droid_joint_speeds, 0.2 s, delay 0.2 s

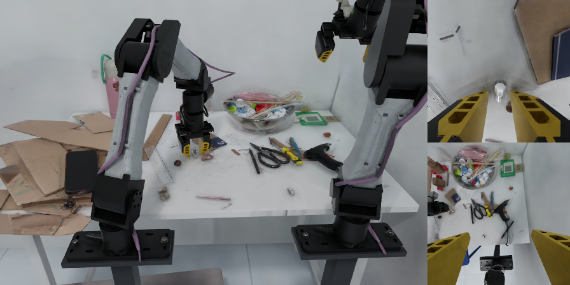R joints -13 76 99 -84 -6 -10, 271 -277 320, 47 0 -88, -2 -100 -1, 94. L joints -21 122 86 -54 0 -36, 365 86 15, 0 0 -100, 26 -97 0, 33. Camera -477 65 509, 88 -4 -48, -4 -100 0

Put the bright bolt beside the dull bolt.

[0.00, 0.00, 0.00, 0.00, 0.00, 0.00, 0.00, 0.00, 0.00, -0.01, 0.01, 0.00, 0.00, 1.00]
